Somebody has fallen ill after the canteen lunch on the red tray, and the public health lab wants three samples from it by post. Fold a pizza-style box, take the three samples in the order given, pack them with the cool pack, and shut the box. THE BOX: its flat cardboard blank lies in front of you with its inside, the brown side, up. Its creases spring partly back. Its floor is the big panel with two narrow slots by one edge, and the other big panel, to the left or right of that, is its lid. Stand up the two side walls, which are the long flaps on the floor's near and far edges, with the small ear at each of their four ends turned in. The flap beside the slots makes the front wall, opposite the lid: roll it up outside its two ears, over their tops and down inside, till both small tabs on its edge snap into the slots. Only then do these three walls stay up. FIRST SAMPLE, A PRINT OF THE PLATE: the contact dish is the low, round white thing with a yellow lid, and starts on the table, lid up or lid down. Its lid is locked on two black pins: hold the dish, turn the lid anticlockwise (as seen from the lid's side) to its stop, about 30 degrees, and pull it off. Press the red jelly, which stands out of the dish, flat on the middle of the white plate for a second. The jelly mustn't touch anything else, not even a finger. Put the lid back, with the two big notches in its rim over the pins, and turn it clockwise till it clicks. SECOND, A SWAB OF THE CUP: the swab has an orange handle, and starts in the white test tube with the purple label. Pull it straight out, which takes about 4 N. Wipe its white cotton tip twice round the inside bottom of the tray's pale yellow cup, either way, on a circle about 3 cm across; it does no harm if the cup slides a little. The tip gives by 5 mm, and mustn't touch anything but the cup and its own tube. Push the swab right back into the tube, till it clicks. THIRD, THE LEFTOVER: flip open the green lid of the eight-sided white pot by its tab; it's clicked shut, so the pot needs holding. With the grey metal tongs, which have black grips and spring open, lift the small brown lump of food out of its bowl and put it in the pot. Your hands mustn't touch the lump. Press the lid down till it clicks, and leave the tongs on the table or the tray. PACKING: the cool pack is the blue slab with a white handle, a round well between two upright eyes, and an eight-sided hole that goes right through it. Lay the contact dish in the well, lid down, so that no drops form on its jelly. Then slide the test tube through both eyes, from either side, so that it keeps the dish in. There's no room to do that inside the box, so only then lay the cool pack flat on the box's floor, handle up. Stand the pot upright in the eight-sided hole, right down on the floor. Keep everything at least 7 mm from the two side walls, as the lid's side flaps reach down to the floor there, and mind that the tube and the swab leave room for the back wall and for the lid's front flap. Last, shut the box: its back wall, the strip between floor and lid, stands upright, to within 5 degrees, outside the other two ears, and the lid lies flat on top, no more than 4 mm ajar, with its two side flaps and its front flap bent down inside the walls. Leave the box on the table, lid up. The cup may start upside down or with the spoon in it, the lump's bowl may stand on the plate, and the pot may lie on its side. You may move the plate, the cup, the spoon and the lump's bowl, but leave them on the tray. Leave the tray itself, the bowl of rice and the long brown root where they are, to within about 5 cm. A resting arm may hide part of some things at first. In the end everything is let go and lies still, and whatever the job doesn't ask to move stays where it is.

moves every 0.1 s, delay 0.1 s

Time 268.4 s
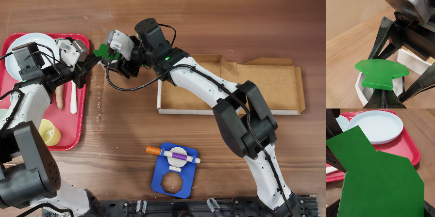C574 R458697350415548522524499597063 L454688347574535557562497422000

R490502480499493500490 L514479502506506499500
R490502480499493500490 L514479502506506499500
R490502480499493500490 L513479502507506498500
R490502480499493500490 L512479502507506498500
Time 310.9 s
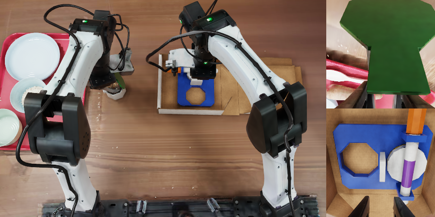C574 R526702339501600501503499600023 L449706333481598491540499408029

L503500500
L503500500
L503500500501501499514
L503500500
L502499500500501500496
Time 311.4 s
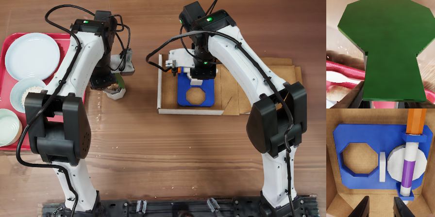C574 R526702339501600501503499600023 L450706333481598491540499408038

L501497500500500500494
L501497501500500500495
L500498501
L500498502
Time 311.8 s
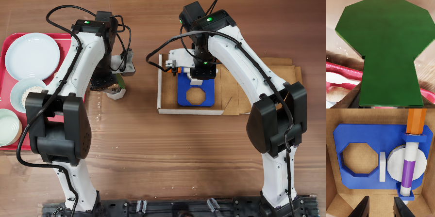C574 R526702339501600501503499600023 L450706333481598491539499408033

L500498502
L500498502
L500498502
L500498502
L500498502
hold
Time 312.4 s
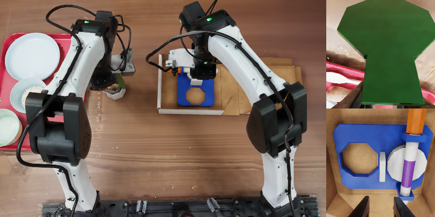C574 R526702339501600501503499600023 L450706333481598492539500408033

hold
hold
hold
L500495500
L499491499
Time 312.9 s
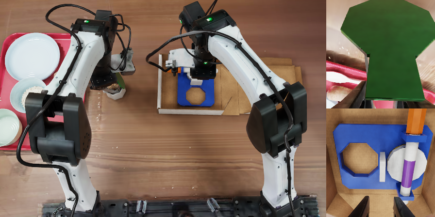C574 R526702339501600501503499600023 L450705333481598492539500408033

L499487500
L499486500
L499485501
L499484501
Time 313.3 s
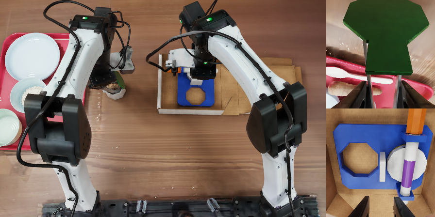C574 R526702339501600501503499600023 L450702333481598490539499408033

L497481500
L496478500
L495476500
L495474500503500499500
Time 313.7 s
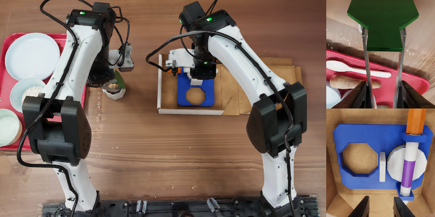C574 R526702339501600501503499600023 L450697332481598489539498408033

L495480500503500499500
L496486501503501499500
L496490500503500499500
L496491500503500499500
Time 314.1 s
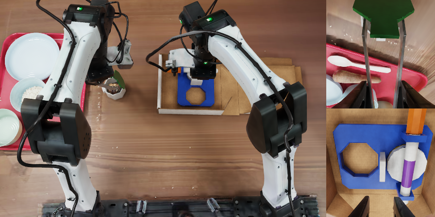C574 R526702339501600501503499600023 L450694332481598490539498408033

L496491500
L496491499
L497491499
L498492499
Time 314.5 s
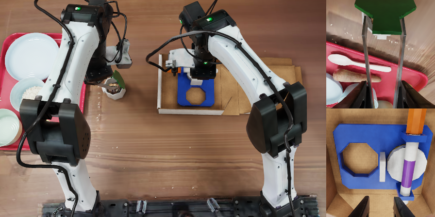C574 R526702339501600501503499600023 L449693332481598490540499408033

L499496499
hold
L500503499
L500503499
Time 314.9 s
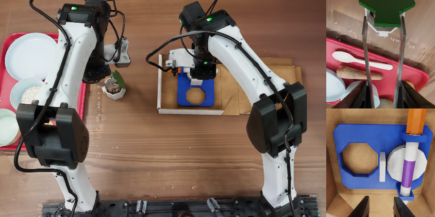C574 R526702339501600501503499600023 L449691333481598493539501408033

L500502499
L500502498
L500503499
L500503499
L500502498
L500502499
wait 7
L491501481
L483501463
L492501460501502491500
L506499470504505482500
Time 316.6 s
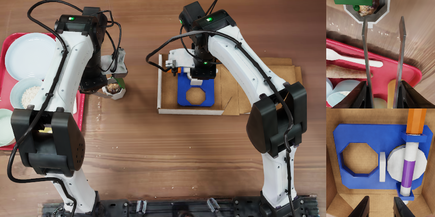C574 R526702339501600501503499600023 L446694324482598488540496408033

L523507476505507474500
L534515476504509470500
L539516475504509469500
L541514476505509468500
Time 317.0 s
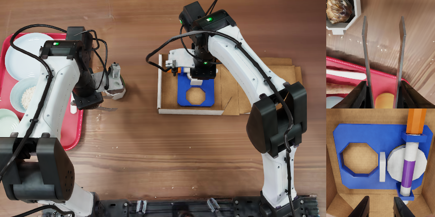C574 R526702339501600501503499600023 L450699313506600493534491406033

L541512477507509468500
L541511478508509467500
L542510477510510467500
L542509478511510467500
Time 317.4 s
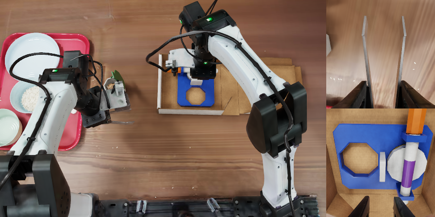C574 R526702339501600501503499600023 L459705306530595497526489404033

R476496500500499508500 L541508478511510468500
R453491501500499516500 L541507478512509468500
R434488501499499523491 L539508479513509468500
R426489498497499526491 L536507480513508468500
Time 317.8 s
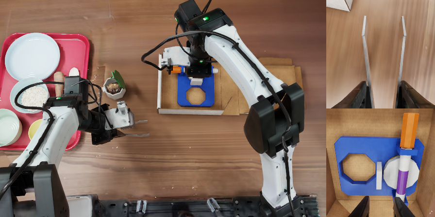C574 R519700340494600503501497600021 L469712297556583503515493401033

R424490498496500528489 L529519486510506475500
R424489497496500528493 L523531490507505482500
R425488496495500528491 L516527492501503488500
R425487495494500528500 L511516491497502492500
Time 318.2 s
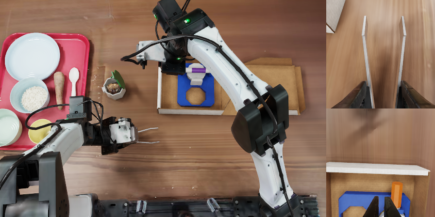C574 R496696341469595505499495600002 L476722294571570509510503401033

R432504494494500523500 L509505497500502493500
R438521494493500518500 L507504500501502494500
R461523492492501510500 L506504498500502495500
R482517492492501505500 L505502498499501497500
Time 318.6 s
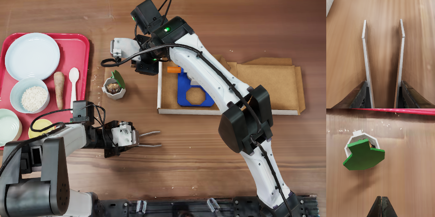C574 R473699341449586503499495600000 L477726293574567508509502400033

R494503496495502504500 L504501498499501497500
R496497499497501504500 L504500498
R498498498497501503500 L504501498499501497520
R498498498497501503500 L504501498499501497520
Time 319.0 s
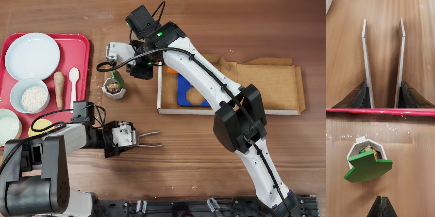C574 R472700341448585502500497600000 L477726292574567508509501400037

R499499499498500502500 L504500499500501498510
L503498500
L502498501
hold
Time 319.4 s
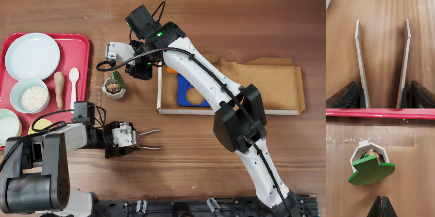C574 R471700340446584501500499600000 L478726292575566507509501400052

L491480500
L481461499
L476456512505492506495
L476463528511484513495
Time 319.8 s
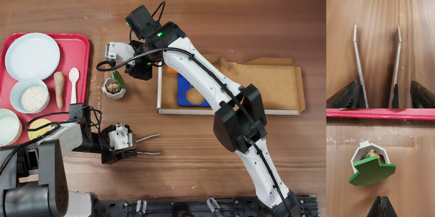C574 R471700340446584500500500600000 L476720288576565503510492401051

L477474523506476515491
L476483517499469514493
L476489512496465511491
L475492509495462509493
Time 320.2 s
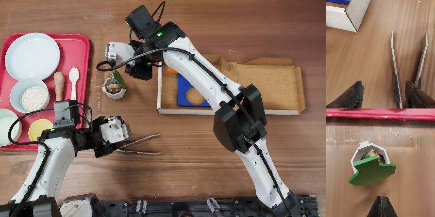C574 R471700340446584500500500600000 L470710295566571526529508405040

L475492509496461506491
L475492510498460503494
L476492510500461499491
L477491509501461497493
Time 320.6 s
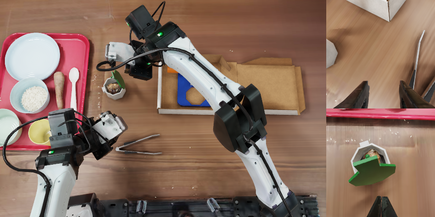C574 R471700340446584500500500600000 L464706298550572548559513420029

L477491509503462494491
L477491509504462491494
L476492508505463488491
L477492508507464486493
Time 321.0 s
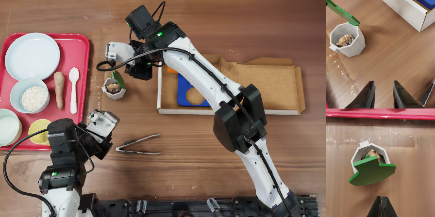C574 R471700340446584500500500600000 L460702301535565568582513444017

L477491508508466485493
L477491508509467483500
L481493506506475487491
L486498502501483491493
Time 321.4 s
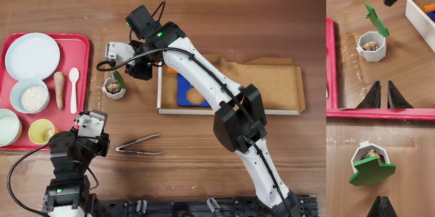C574 R471700340446584500500500600000 L455698304523551583595506470004

L489499501500488496500
L491498502501491499500
L492499502501493500500
L492498502501494500500
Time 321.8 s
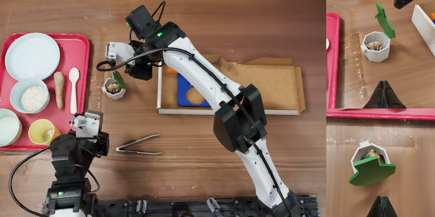C574 R471700340446584500500500600000 L454699304520550585597500477000

L493498501500495500500
L495498501500497500500
L497499501
hold
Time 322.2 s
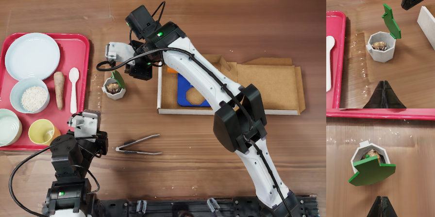C574 R471700340446584500500500600000 L453698304516549585598500481000

hold
hold
R489499496
R479498492
R479497493
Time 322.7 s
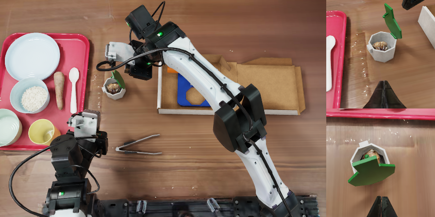C574 R470700340446584501500499600000 L453698304516550585598500482000

R479500491
R481502492
R487502496
R488503497
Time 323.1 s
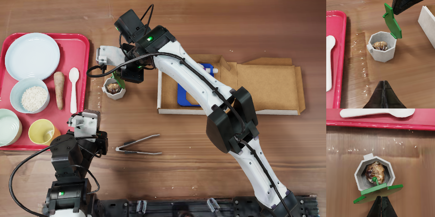C574 R464701338446584500499499600000 L453698304516550585598500482000

R488503498
R487503497 L500498500
R489501498 L500498500
R490501497 L500498500
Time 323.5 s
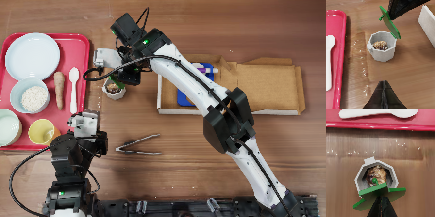C574 R462703337447585500499499600000 L453699304516550585598500482000

R490502498 L500498500
R489504498 L500498500
R489506496 L500498500
R490505497 L500498500
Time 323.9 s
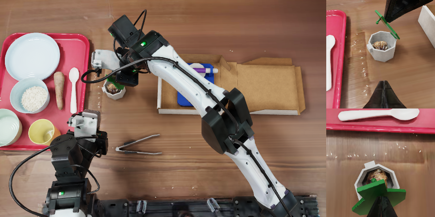C574 R461704337446584501499499600000 L453699304516550585598500482000

R493502497 L500498500
R494500498 L500498501
R495499499 L500498501
R495500498
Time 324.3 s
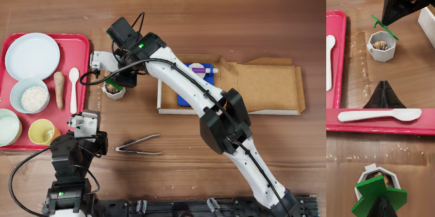C574 R460705336446584500499499600000 L453699304516550585598500482000

R495500498
R496499499
R497499499
R498499501
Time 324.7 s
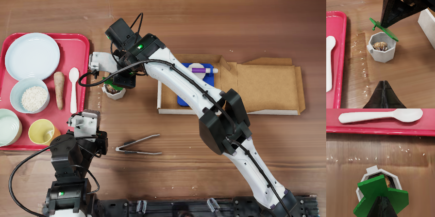C574 R459705336446584500500500600000 L453698305516549585598500482000

R499498501
hold
hold
hold
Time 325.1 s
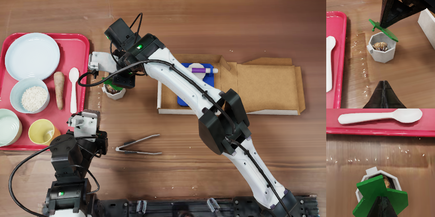C574 R459705336446584501500499600000 L453698305516549585598500482000

R497504499
R494510498
R493515497
R495521495
R499523495497500498500
